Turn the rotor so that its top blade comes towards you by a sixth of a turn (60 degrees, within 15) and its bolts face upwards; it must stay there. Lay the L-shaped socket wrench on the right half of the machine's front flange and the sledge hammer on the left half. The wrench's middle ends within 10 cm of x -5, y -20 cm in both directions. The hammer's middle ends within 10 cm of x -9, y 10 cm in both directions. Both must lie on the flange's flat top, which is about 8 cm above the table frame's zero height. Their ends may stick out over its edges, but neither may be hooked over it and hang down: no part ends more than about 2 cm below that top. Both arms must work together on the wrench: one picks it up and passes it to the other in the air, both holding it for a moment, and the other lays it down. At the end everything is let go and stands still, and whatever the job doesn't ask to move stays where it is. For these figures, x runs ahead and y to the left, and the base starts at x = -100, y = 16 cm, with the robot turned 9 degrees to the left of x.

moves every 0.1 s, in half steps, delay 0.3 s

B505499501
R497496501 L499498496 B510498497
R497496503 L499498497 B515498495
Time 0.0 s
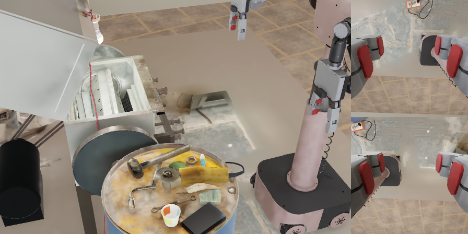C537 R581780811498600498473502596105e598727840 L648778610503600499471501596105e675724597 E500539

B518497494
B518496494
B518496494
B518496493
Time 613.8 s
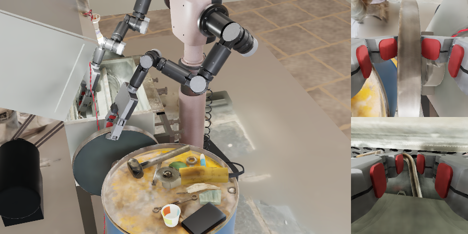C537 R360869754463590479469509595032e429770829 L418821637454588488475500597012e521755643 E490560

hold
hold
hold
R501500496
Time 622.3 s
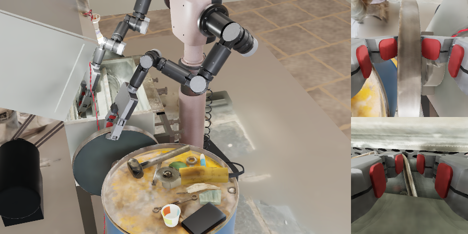C537 R361868754462590479469509595032e429770829 L418821637454588488475500597012e521755643 E490560

R499502508502502501500
R497502508
R498500506502500501500
R497500508
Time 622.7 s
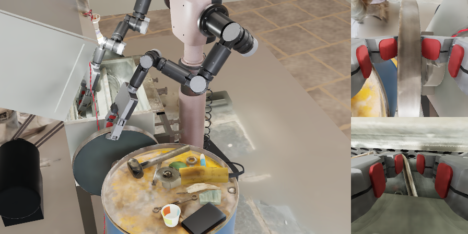C537 R360868756462590481470508595032e429770829 L418821637454588488475500597012e521755643 E490560

R498502506503500499500
R498502506
R498500506502502501500
R499500504
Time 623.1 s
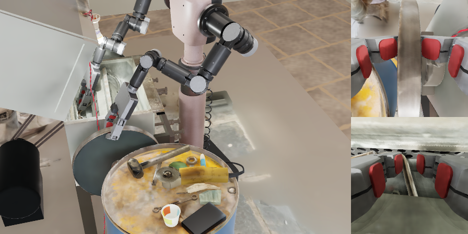C537 R360868758461590482471507595032e429770829 L418821637454588488475500597012e521755643 E490560

R501502503
R500502506
R498502506502500501500
R498502506
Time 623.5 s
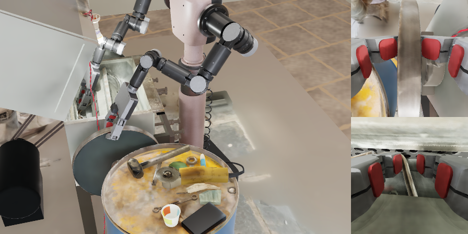C537 R359868759461591483472505596032e429770828 L418821637454588488475500597012e521755643 E490560

R499500504
R499502504
R499502504502500501500
R498500506
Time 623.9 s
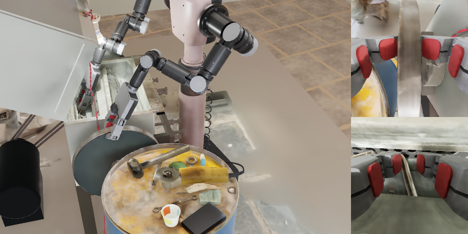C537 R359868760461591484471504596032e429770829 L418821637454588488475500597012e521755643 E490560

R499500504
hold
hold
hold
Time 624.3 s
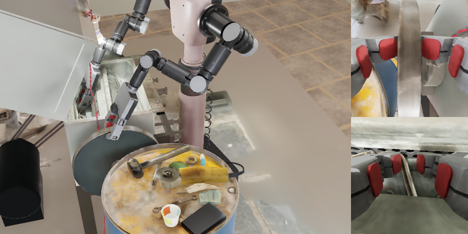C537 R359868760461591485472504596032e429770829 L418821637454588488475500597012e521755643 E490560

hold
R499502504502502501500
R500502506
R500500506502500501500
R498502506504500501500
R499502504
R499500502
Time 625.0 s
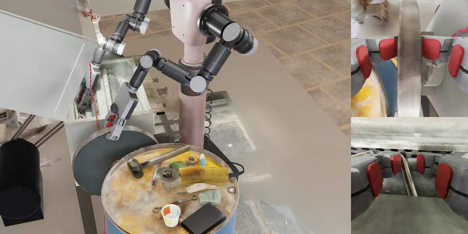C537 R359868762460591486472502596032e429770829 L418821637454588488475500597012e521755643 E490560

R499500502500502500500
R499502504
R499502504502500501500
R499500504
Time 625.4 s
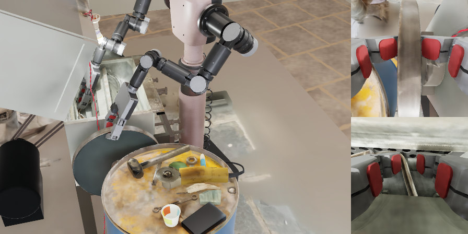C537 R358868762460591488472501596032e429770828 L418821637454588488475500597012e521755643 E490560

R499500504502502501500
R499502504
R499502504503500499500
R499500504
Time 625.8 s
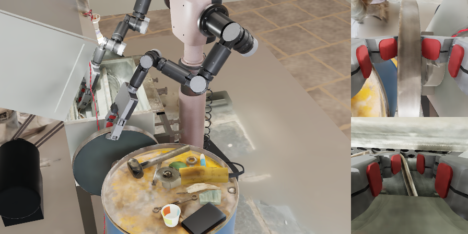C537 R358868763459591489473500596032e429770828 L418821637454588488475500597012e521755643 E490560

R499500504
hold
hold
hold
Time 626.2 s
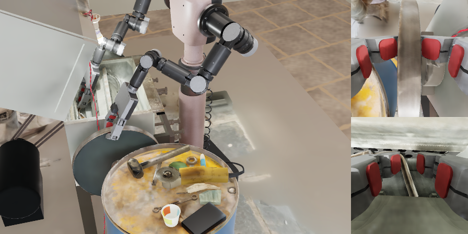C537 R358868764459591490474498596032e429769827 L418821637454588488475500597012e521755643 E490560

hold
R499500502502502501500
R498500506
R500502506
R500502506
R499500504502500501500
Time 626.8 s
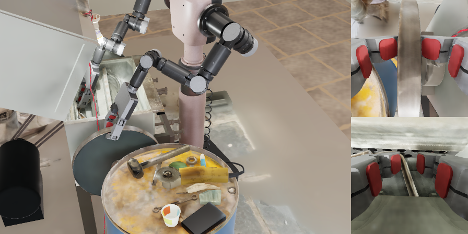C537 R358868765459591491474498597032e429769827 L418821637454588488475500597012e521755643 E490560

R499500504
R499502504
R499502504502502501500
R498500506
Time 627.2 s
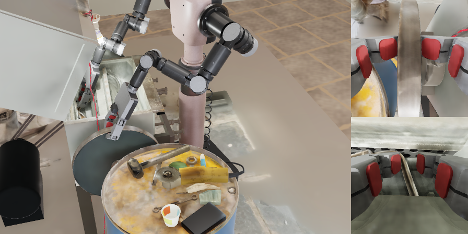C537 R358868766459591491474498597032e429769828 L418821637454588488475500597012e521755643 E490560

R499500504
R499502504
R498502506502502501500
R498500506
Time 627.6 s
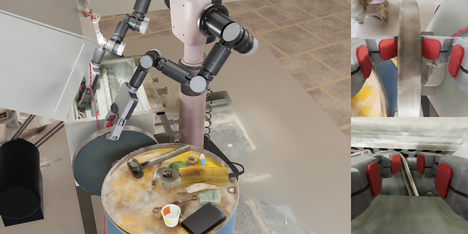C537 R357868767459591492475497597032e429769827 L418821637454588488475500597012e521755643 E490560

R499500504
R499500504
hold
hold
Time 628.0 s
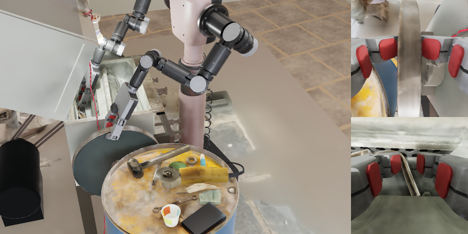C537 R357869768459591494475496597032e429769827 L418821637454588488475500597012e521755643 E490560

hold
hold
R503492497499500502520
R508484496499500502520
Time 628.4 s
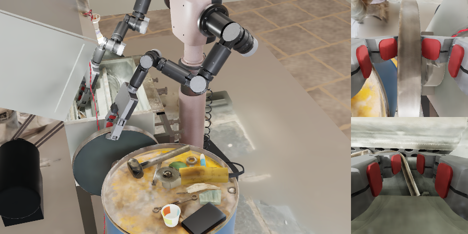C537 R357869768459591494475496597032e429769828 L418821637454588488475500597012e521755643 E490560

R510482495497498501519
R510482495497498501513
R511484493497500501518
R513484487497500501514
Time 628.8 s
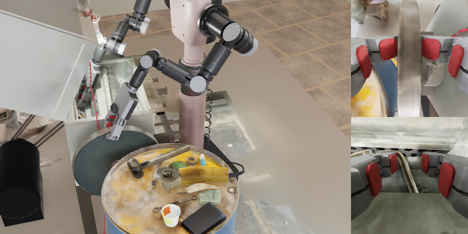C537 R358866768458591493475496597056e429770829 L418821637454588488475500597012e521755643 E490560

R515484486496500501517
R515484488496500501513
R515486488496500501518
R513486486496500501515
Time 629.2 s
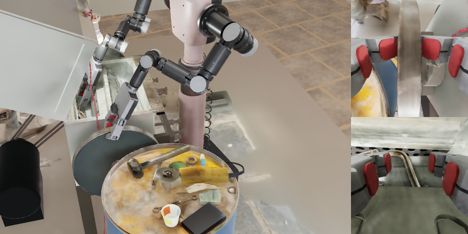C537 R360863767457590491475497597084e430772830 L418821637454588488475500597012e521755643 E490560

R509492492
hold
hold
hold
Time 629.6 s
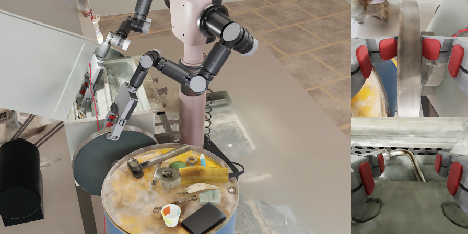C537 R363860764457589489475500597106e431774831 L418821637454588488475500597012e521755643 E490560

hold
R500504487498500499494
R502508475497498501494
R504506476497498501500
R503506478496498499500
R502508475496498499500
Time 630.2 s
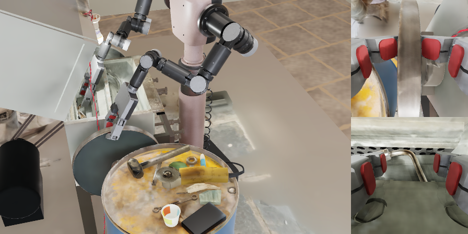C537 R363860763457589488475501597100e431774831 L418821637454588488475500597012e521755643 E490560

R504506476496498501500
R504506476
R503508478496498499500
R503504478
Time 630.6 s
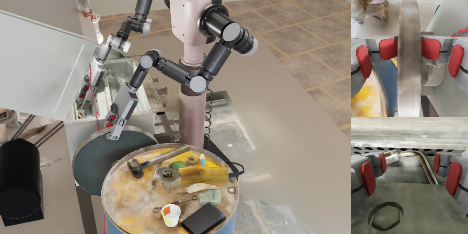C537 R364861757457589485473503596100e432773829 L418821637454588488475500597012e521755643 E490560

R500504487e512502489
R501504485497498501500e511504491
R504504482
R503506484498500499500
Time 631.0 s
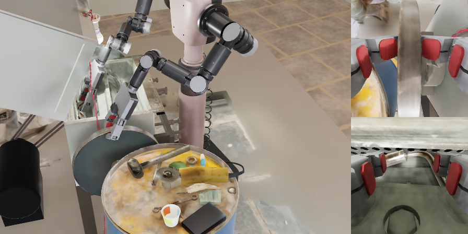C537 R364862753457589482472506596100e432772827 L418821637454588488475500597012e521755643 E490560

R503504486
R502504488498498499500
R499506489
R498506493
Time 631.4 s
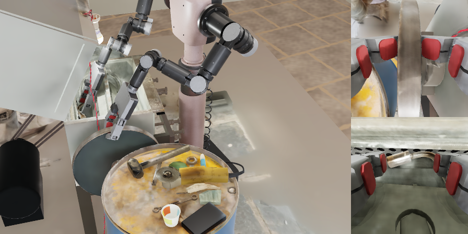C537 R365863750457588481471507596100e434772825 L418821637454588488475500597012e521755643 E490560

R499504496
R500504494
R498506493
R498506493
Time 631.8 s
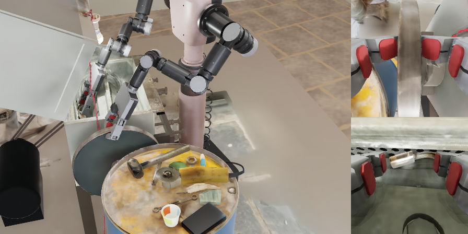C537 R365864748457588480471508595100e434771824 L418821637454588488475500597012e521755643 E490560

R499504496
R499504497
R499504497
R498504499
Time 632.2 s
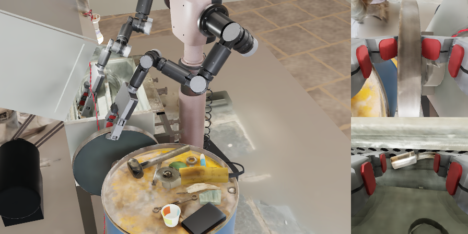C537 R365865747457588480471508595100e434770823 L418821637454588488475500597012e521755643 E490560

R496506499
R496506499
R499504497
hold
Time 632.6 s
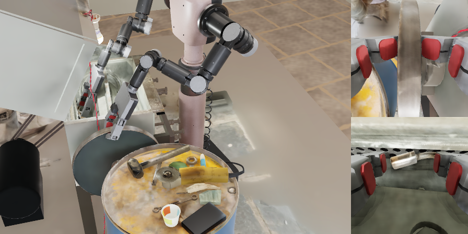C537 R365866746457588480470508595100e434770822 L418821637454588488475500597012e521755643 E490560

R498502499
R498504499
R498504499
R498506499
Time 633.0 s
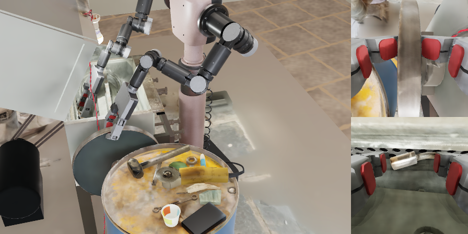C537 R364867746457588480471508595100e434769822 L418821637454588488475500597012e521755643 E490560

R496506499
R498504499
R498504499
R498504499
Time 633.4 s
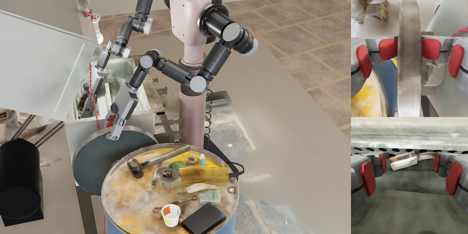C537 R364867746457588479471508595100e434769822 L418821637454588488475500597012e521755643 E490560

hold
hold
hold
R498502499
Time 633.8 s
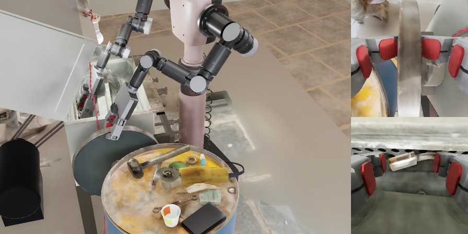C537 R363868746457588480470508595100e433769821 L418821637454588488475500597012e521755643 E490560

R498504499
hold
R498504499
R498506499
R499504497
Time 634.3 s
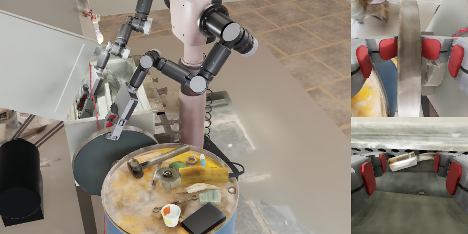C537 R363868746457588480471508595100e433768821 L418821637454588488475500597012e521755643 E490560

R500502500
R500500500
hold
hold
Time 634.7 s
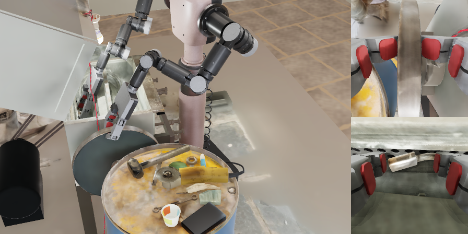C537 R363869746457588480471508595100e433768821 L418821637454588488475500597012e521755643 E490560

hold
R499502502500500500507
R499500504502502501507
R498500506
hold
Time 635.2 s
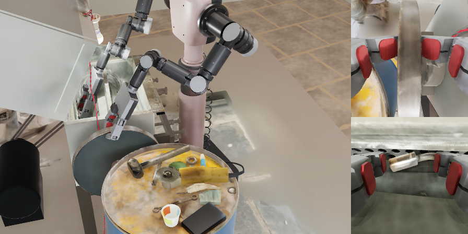C537 R363869745457588479471508595102e433768820 L418821637454588488475500597012e521755643 E490560

R499502504
R499502504502500501500
R498502506
R501502504502502501500
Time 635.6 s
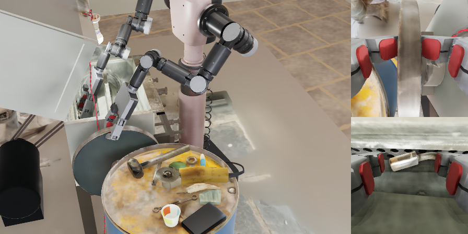C537 R363869746457588480471508596106e433768820 L418821637454588488475500597012e521755643 E490560

R499502504
R499502504
R499500504502500501500
R499500504
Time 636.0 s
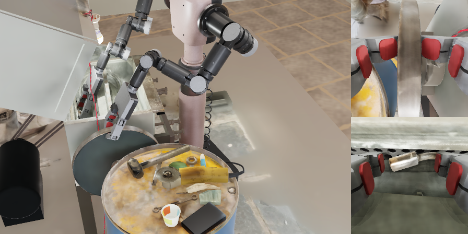C537 R362869747457588482472506596106e434768820 L418821637454588488475500597012e521755643 E490560

hold
hold
hold
hold
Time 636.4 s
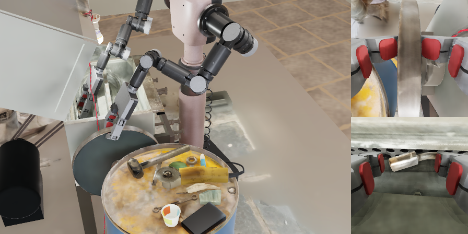C537 R362869748456588483472505596106e434767819 L418821637454588488475500597012e521755643 E490560

hold
R499502504502502501500
R497502508
R498502506
R499500504502500501500
R498502506
R498502506
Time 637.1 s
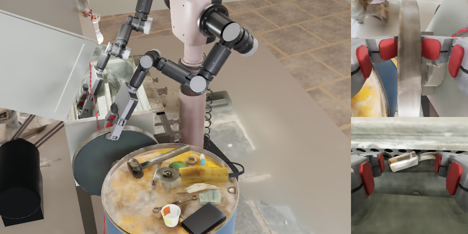C537 R362869749456588484473504596106e434767819 L418821637454588488475500597012e521755643 E490560

R499500504502502501500
R499502504
R499502504
R499500504
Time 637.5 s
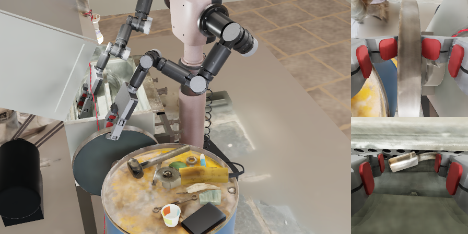C537 R361869750456588485474503596106e434767819 L418821637454588488475500597012e521755643 E490560

R499500502
R499502504
R499502504503500499500
R500502506e498494495
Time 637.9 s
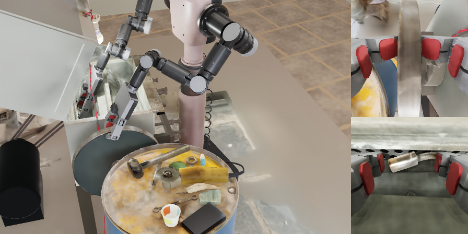C537 R361869751455588486474502597106e433767819 L418821637454588488475500597012e521755643 E490560

R499500504
R499502504502502501500
hold
hold
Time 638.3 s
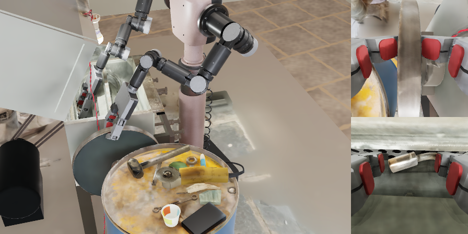C537 R361869752456589487474502597106e433766819 L418821637454588488475500597012e521755643 E490560

hold
hold
R499502504
R497502508
